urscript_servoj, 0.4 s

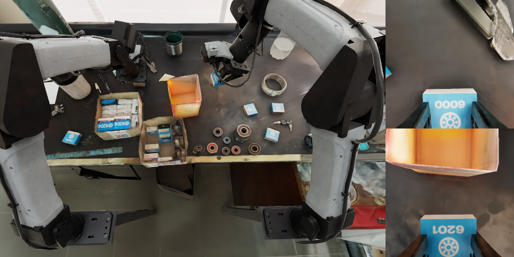R joints 18 134 126 -79 -24 -83, 424 -105 119, -9 41 -91, 98 19 -1, 36. L joints -15 129 93 -29 -6 -13, 507 190 20, 42 -1 -91, -1 -100 0, 37. Camera 52 -2 548, 41 -3 -91, -2 -100 2
servoj([0.3062, 2.3428, 2.2047, -1.3867, -0.4236, -1.4488]) # right
rq_move(161) # right
servoj([-0.2646, 2.2601, 1.6253, -0.5117, -0.1065, -0.2300]) # left
rq_move(159) # left

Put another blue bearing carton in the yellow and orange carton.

servoj([0.4799, 2.3256, 2.3543, -1.4548, -0.3995, -1.2237]) # right
rq_move(170) # right
rq_move(183) # left
